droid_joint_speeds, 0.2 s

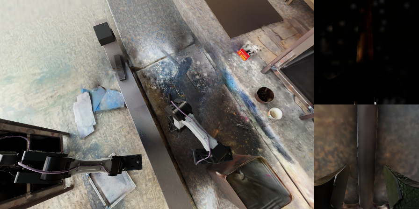R joints 36 173 58 56 21 24, 292 -97 72, 60 -1 -80, 7 -99 7, 60. L joints 81 119 67 31 -14 -4, 53 808 470, -9 94 -34, 100 8 -2, 27. Camera 40 44 1271, 31 -1 -95, -9 -100 -1

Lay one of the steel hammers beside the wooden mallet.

[0.02, 0.00, 0.00, -0.01, 0.01, 0.02, 0.30, 0.08, 0.35, 0.57, -0.31, 0.04, 0.00, 1.00]
